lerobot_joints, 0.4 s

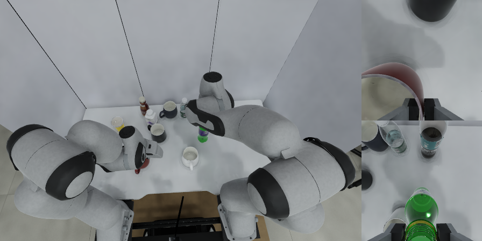R joints 6 -22 13 -152 6 131 58, 376 -175 269, 0 1 -100, 1 -100 -1, 32. L joints -29 -5 -9 -172 -37 169 53, 261 140 93, -1 -12 -99, -16 -98 12, 5. Camera -151 -41 1105, 53 -1 -85, -6 -100 -2
{"right_j1.pos": 6.4, "right_j2.pos": -21.8, "right_j3.pos": 12.7, "right_j4.pos": -151.8, "right_j5.pos": 6.5, "right_j6.pos": 130.6, "right_j7.pos": 58.1, "right_grip.pos": 41, "left_j1.pos": -28.6, "left_j2.pos": -5.1, "left_j3.pos": -9.3, "left_j4.pos": -172.0, "left_j5.pos": -37.3, "left_j6.pos": 168.6, "left_j7.pos": 53.1, "left_grip.pos": 7}

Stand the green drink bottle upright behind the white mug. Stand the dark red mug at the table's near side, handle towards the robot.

{"right_j1.pos": 8.3, "right_j2.pos": -15.6, "right_j3.pos": 17.9, "right_j4.pos": -146.1, "right_j5.pos": 6.3, "right_j6.pos": 131.2, "right_j7.pos": 66.0, "right_grip.pos": 0, "left_j1.pos": -29.9, "left_j2.pos": -2.1, "left_j3.pos": -8.9, "left_j4.pos": -171.8, "left_j5.pos": -42.5, "left_j6.pos": 170.8, "left_j7.pos": 57.9, "left_grip.pos": 0}
